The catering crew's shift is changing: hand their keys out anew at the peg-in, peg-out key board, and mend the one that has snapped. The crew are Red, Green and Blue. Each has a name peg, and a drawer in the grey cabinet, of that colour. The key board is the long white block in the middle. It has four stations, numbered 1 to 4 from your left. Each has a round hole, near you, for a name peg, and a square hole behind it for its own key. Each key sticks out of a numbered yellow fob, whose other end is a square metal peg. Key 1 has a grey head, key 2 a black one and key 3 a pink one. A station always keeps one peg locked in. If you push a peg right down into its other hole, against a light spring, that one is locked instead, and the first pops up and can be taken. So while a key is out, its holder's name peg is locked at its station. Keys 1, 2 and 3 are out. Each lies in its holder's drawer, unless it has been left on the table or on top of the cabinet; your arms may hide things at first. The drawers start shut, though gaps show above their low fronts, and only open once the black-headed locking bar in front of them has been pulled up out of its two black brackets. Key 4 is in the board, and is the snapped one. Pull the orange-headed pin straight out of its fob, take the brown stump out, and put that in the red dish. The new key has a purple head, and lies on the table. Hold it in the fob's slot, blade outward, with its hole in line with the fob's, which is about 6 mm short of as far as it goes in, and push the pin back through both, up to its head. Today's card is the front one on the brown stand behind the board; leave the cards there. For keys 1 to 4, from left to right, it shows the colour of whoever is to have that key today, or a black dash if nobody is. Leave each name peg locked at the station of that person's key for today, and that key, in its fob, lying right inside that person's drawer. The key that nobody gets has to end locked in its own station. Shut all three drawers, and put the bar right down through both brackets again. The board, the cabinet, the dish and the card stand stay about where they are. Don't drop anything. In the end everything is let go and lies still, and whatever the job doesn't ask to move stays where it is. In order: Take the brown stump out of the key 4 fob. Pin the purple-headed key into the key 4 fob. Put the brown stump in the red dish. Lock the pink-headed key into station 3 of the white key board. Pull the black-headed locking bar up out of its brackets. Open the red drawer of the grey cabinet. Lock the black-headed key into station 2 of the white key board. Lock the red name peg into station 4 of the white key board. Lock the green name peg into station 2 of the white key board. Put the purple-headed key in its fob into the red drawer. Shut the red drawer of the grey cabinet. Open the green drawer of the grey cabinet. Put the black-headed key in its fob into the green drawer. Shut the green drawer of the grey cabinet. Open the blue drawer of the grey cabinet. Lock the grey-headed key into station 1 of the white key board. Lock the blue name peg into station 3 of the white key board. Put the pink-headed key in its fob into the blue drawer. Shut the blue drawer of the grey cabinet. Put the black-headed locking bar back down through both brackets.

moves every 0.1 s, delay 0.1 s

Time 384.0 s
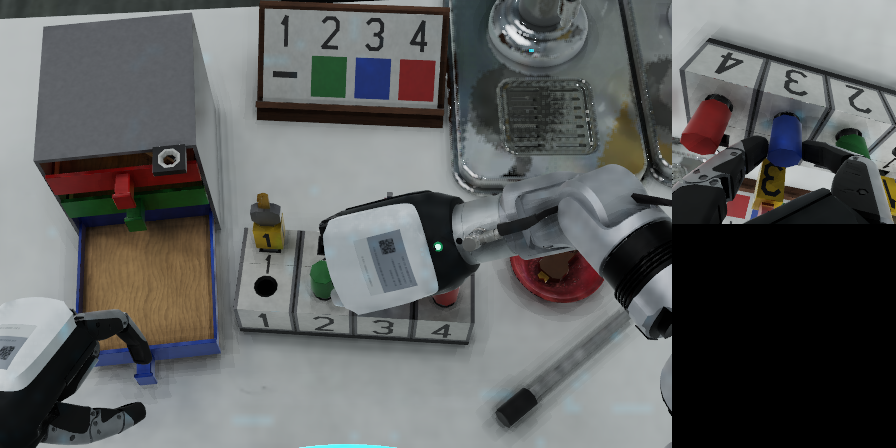C560 R510690345503593536402509483027e559630303 L456676319570572500509491599033e424604269

R500498501
R500497501
R500497501
R500497501
R500497501
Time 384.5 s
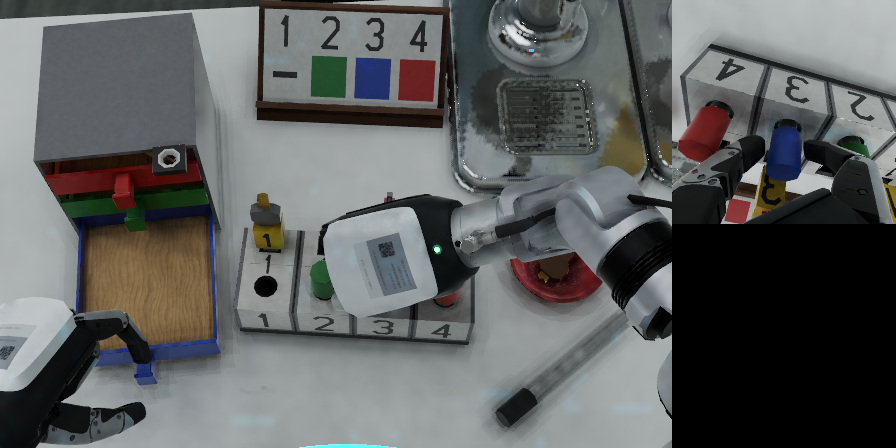C560 R510690345503594535402510483030e559630303 L456676319570572500509491599033e424604269

R500497501
R500498501
R500498501
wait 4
Le497505490
Le496508483
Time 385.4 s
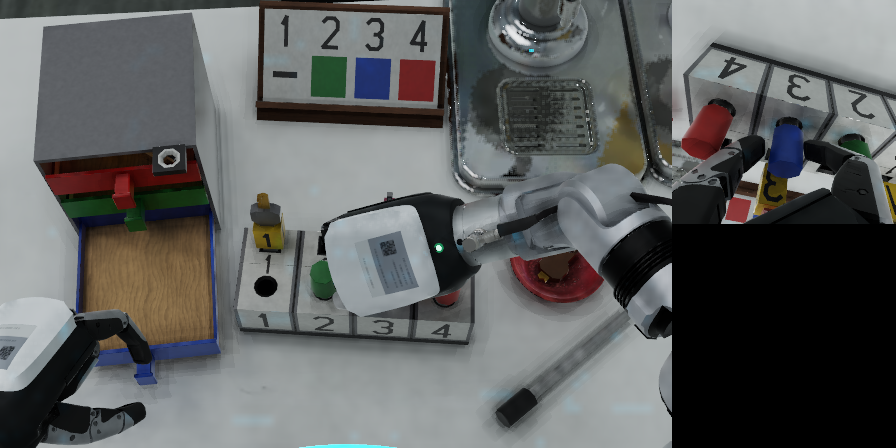C560 R510690345503594535402509483030e559630303 L456675320570572501509490599033e424604268

L500504495e496511478
L497516483492498499500e498516473
L498521479490498499500e499520469
L500527474487499498500e500518477
L505530473486500497500
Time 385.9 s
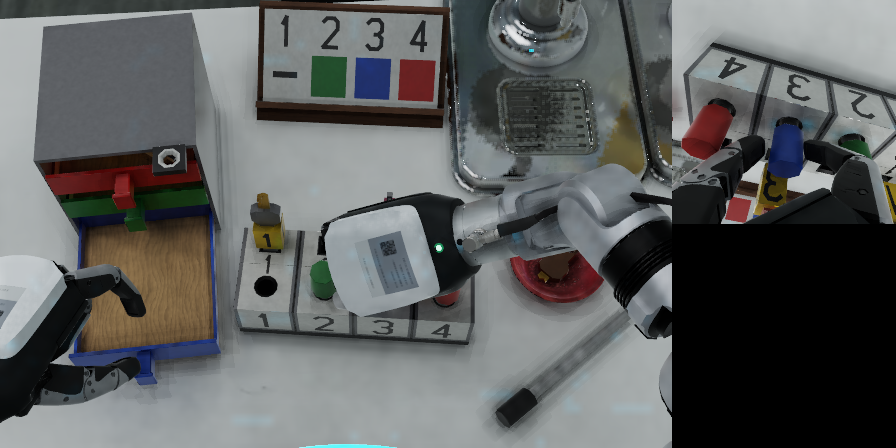C560 R510690345503594535402509483030e559630303 L455669325569572509508479597033e423607260

L507527476487502498500
L506510491495502499500
L505503498
L504501500
L502499501
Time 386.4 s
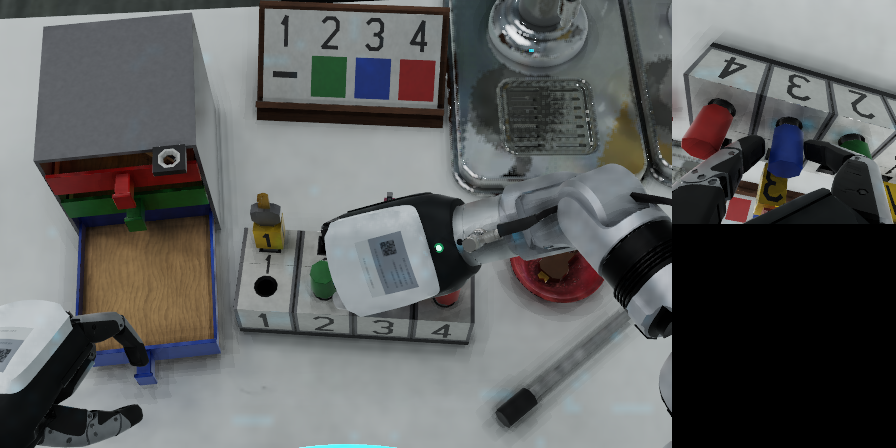C560 R510690345503594535402509483030e559630303 L455676318570572500508492599033e423609258

L502499502
L501499502
L501499502
L500498502
L500498501
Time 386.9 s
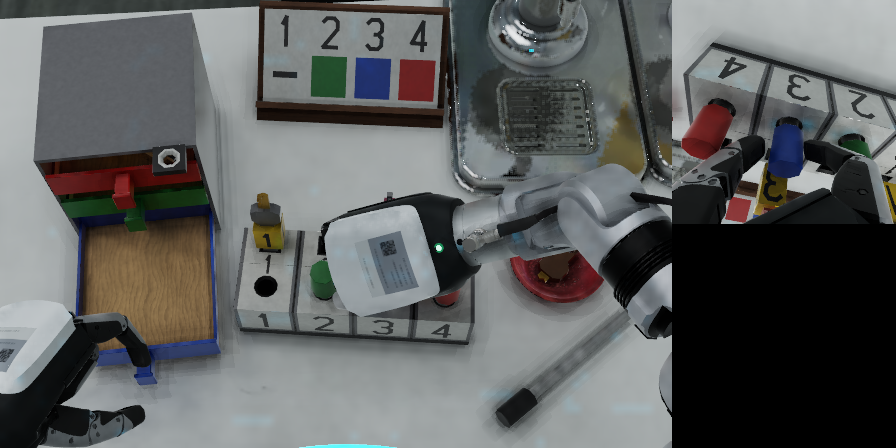C560 R510690345503594535402509483030e559630303 L456677318570572500509492599033e423610257

hold
hold
hold
hold
R500492492
R501483485
